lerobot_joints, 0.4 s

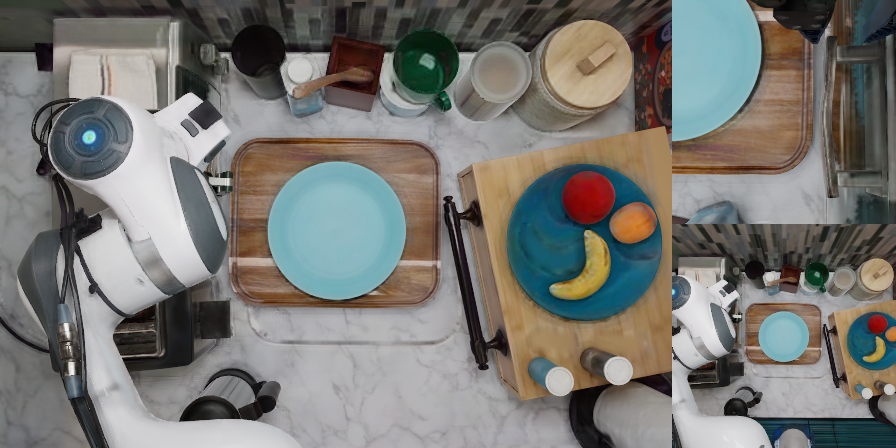R joints 12 16 12 -98 -4 112 26, 584 245 264, 0 0 -100, 1 100 0, 27. Camera 499 49 1082, 4 0 -100, -1 -100 0
{"j1.pos": 11.6, "j2.pos": 15.9, "j3.pos": 12.2, "j4.pos": -97.7, "j5.pos": -3.7, "j6.pos": 111.8, "j7.pos": 25.7, "grip.pos": 31}

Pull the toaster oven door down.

{"j1.pos": 11.3, "j2.pos": 21.9, "j3.pos": 11.7, "j4.pos": -97.3, "j5.pos": -5.3, "j6.pos": 117.7, "j7.pos": 25.1, "grip.pos": 31}
